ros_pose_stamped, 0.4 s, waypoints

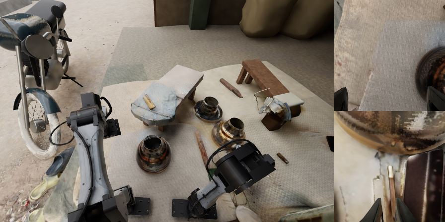R 240 -393 12, 63 3 -78, 5 -100 1, 15. L 220 247 266, 37 20 -91, 40 -91 -3, 79. Camera -120 -28 802, 67 3 -74, 5 -100 1
right_pose: {position: {x: 0.2399, y: -0.3930, z: 0.0116}, orientation: {x: -0.942, y: -0.026, z: -0.334, w: 0.005}}
right_gripper: {position: 0.0154}
left_pose: {position: {x: 0.2197, y: 0.2475, z: 0.2657}, orientation: {x: -0.956, y: -0.199, z: -0.207, w: 0.059}}
left_gripper: {position: 0.0791}

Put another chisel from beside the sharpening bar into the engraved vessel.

right_pose: {position: {x: 0.2395, y: -0.3943, z: -0.0166}, orientation: {x: -0.941, y: -0.042, z: -0.337, w: 0.012}}
right_gripper: {position: 0.0158}
left_pose: {position: {x: 0.2196, y: 0.2475, z: 0.2657}, orientation: {x: -0.956, y: -0.198, z: -0.206, w: 0.059}}
left_gripper: {position: 0.0798}
